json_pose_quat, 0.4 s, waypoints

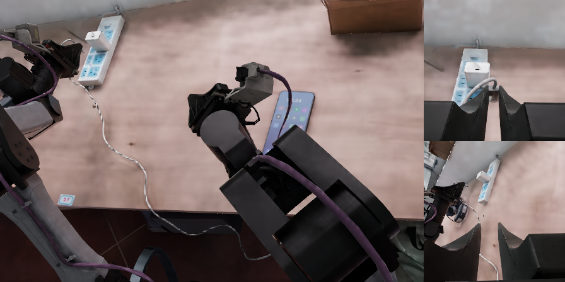R 378 146 158, 85 52 0, 30 -49 -82, 19. L 553 528 149, 100 -1 -3, -1 -100 3, 11. Camera 1 -191 716, 42 42 -81, 19 -91 -37
{"right": {"position": [0.378, 0.146, 0.158], "rotation": [0.486, -0.691, 0.143, -0.516], "gripper": 0.019}, "left": {"position": [0.553, 0.528, 0.149], "rotation": [0.014, 0.716, 0.010, 0.698], "gripper": 0.011}}

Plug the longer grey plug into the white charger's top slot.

{"right": {"rotation": [0.486, -0.691, 0.144, -0.515]}, "left": {"position": [0.600, 0.549, 0.155], "rotation": [0.011, 0.714, 0.008, 0.700], "gripper": 0.000}}
